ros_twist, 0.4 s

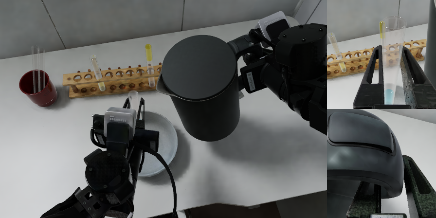R 400 -192 301, 84 7 -53, 21 -96 20, 20. L 336 49 283, 96 -27 -11, -27 -96 -1, 17. Camera 88 33 756, 43 -7 -90, -15 -99 0

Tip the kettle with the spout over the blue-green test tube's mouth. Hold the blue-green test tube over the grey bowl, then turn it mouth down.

right_twist: {linear: {x: -0.011, y: 0.069, z: 0.134}, angular: {x: -0.41, y: -0.18, z: -0.02}}
right_gripper: {position: 0.000}
left_twist: {linear: {x: 0.000, y: 0.000, z: 0.000}, angular: {x: 0.00, y: 0.00, z: 0.00}}
left_gripper: {position: 0.002}
